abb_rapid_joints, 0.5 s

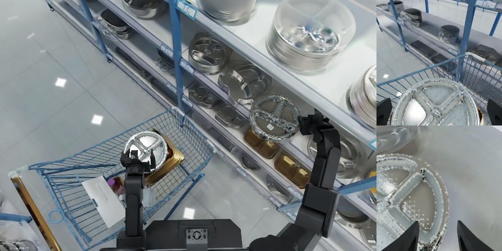R joints -29 41 -9 -77 -42 20 64, 543 -487 93, 78 8 -63, 10 -100 0, 42. L joints -3 -5 2 113 6 -1 -42, 439 228 -4, 93 -2 -37, -2 -100 1, 99. Camera 77 17 1067, 41 0 -91, -2 -100 0
T_ROB_R: MoveAbsJ [-29.0,40.8,-8.7,-76.8,-41.8,20.4,63.7], vmax, fine, tool0;
T_ROB_R: g_MoveTo 42.3;
T_ROB_L: MoveAbsJ [-2.7,-5.4,1.9,112.6,6.4,-0.5,-41.7], vmax, fine, tool0;
T_ROB_L: g_MoveTo 98.9;

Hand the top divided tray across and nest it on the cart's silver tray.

T_ROB_R: MoveAbsJ [-35.6,39.1,-3.0,-64.3,-37.8,24.7,56.7], vmax, fine, tool0;
T_ROB_R: g_MoveTo 41.6;
T_ROB_L: MoveAbsJ [-2.4,-5.3,1.8,112.7,6.3,-0.4,-42.1], vmax, fine, tool0;
